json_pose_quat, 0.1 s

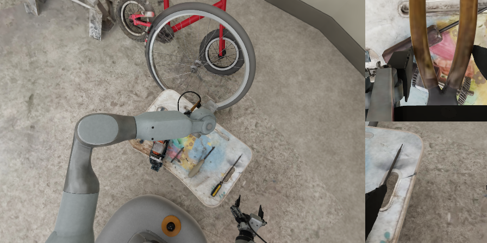R 415 -213 141, 80 11 -59, 13 -99 0, 92. L 596 205 88, 18 24 -95, -9 -96 -26, 55. Camera 361 103 1080, 19 13 -97, 55 -83 0
{"right": {"position": [0.415, -0.213, 0.141], "rotation": [0.031, -0.890, -0.059, -0.452], "gripper": 0.092}, "left": {"position": [0.596, 0.205, 0.088], "rotation": [0.127, -0.987, 0.057, -0.082], "gripper": 0.055}}

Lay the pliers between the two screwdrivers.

{"left": {"position": [0.595, 0.205, 0.104], "rotation": [0.126, -0.987, 0.058, -0.082], "gripper": 0.013}}
